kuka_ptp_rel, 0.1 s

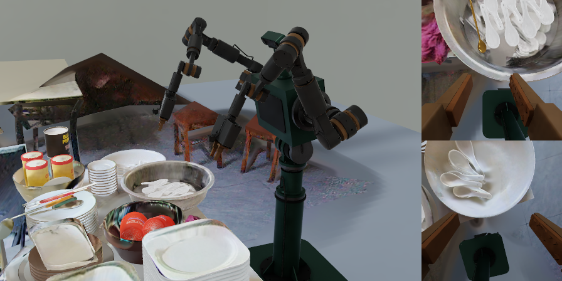R joints 41 80 139 93 99 -56 -90, 548 -224 217, 33 -9 -94, -25 -97 0, 63. L joints -73 90 35 -124 -108 45 -104, 430 148 200, 43 0 -90, -1 -100 -1, 32. Base. Camera 977 1626 834, -32 -88 -34, -94 34 0

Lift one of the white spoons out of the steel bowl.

R: GRIP(60.9)
L: GRIP(31.0)
SET_base({forward 5.0, left 0.8, turn_left 0.00})
